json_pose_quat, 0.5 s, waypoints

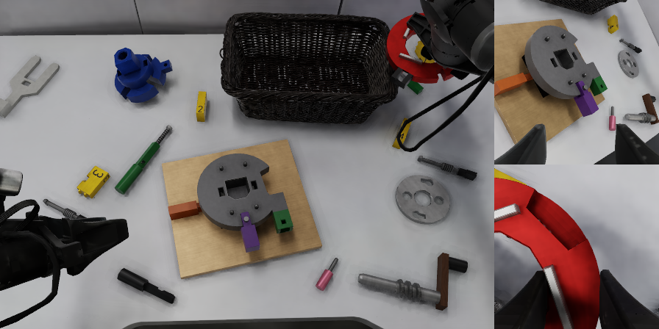R 475 -311 161, 37 -38 -85, -72 -69 -1, 31. L 195 164 194, 49 -72 -49, -34 -67 66, 39. Camera -9 9 698, 50 -1 -87, -1 -100 1
{"right": {"position": [0.475, -0.311, 0.161], "rotation": [0.106, 0.883, -0.379, 0.257], "gripper": 0.031}, "left": {"position": [0.195, 0.164, 0.194], "rotation": [0.401, 0.861, -0.053, 0.310], "gripper": 0.039}}

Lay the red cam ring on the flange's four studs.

{"right": {"position": [0.424, -0.178, 0.220], "rotation": [0.016, 0.904, -0.328, 0.274], "gripper": 0.001}, "left": {"position": [0.195, 0.163, 0.194], "rotation": [0.401, 0.860, -0.053, 0.310], "gripper": 0.040}}
